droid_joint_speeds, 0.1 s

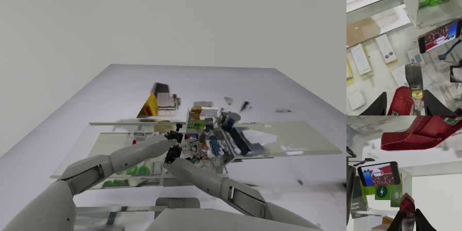R joints -20 -15 70 79 118 -9 76, 507 23 118, 74 -30 -61, 37 93 -1, 15. L joints 38 37 -74 -99 81 31 -43, 565 20 226, 57 -24 -79, -39 -92 0, 37. Torso joints -63. Base. Camera 159 61 941, 66 0 -75, 0 -100 1

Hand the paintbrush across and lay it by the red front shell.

[-0.06, 0.02, -0.01, -0.06, 0.00, 0.00, 0.00, 1.00, -0.02, 0.00, -0.03, -0.01, -0.07, -0.05, 0.01, 0.58, 0.000, 0.000, 0.000, 0.00]
